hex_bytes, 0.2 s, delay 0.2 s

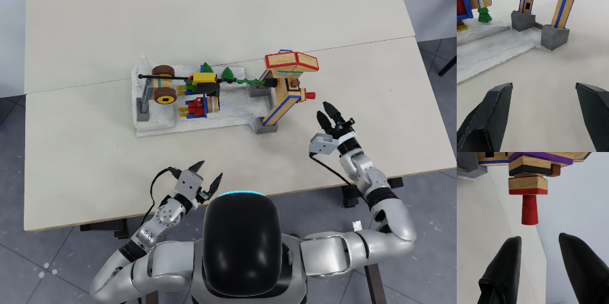R 236 903 404, -45 6 89, 26 -94 20, 31. L -46 935 254, 57 27 78, 82 -3 -58, 52. Camera 1013, 0 95 31, 100 0 0

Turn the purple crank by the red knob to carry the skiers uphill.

done
